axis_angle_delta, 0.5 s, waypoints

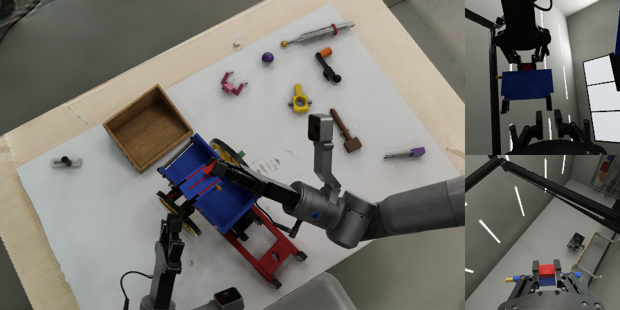R 392 -36 290, 61 61 50, 63 0 -78, 20. L 365 65 229, 62 -61 50, 62 -1 -78, 17. Camera 189 64 1038, 27 -16 -95, -51 -86 0

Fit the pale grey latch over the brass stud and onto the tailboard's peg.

right position: 4.5 1.7 -0.1; rotation: -0.88 0.32 -0.36 33.2; gripper: 0.7
left position: 3.1 4.3 0.3; rotation: 0.95 0.23 -0.21 33.4; gripper: 1.7
